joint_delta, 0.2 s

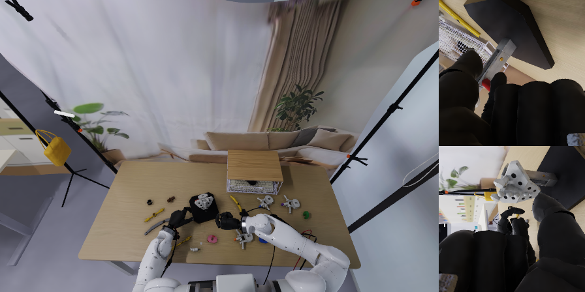R joints -58 -41 27 -111 -134 -15 -24, 408 10 188, 68 25 -69, 18 -97 -17, 23, tips 2 -129 206, 11 -155 198, -20 -127 106, -7 -125 94, 13 -116 90. L joints 101 -57 -78 -88 30 -19 8, 451 191 95, 20 -91 -35, 98 21 2, 27, tips -16 136 206, 1 167 201, -19 130 105, -5 128 94, 12 123 87. Camera -52 61 1270, 67 -4 -74, -5 -100 1

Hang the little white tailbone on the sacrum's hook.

R496526514481526490495503t500500500i500500500 L565537497397553579482503t500500500i500500500
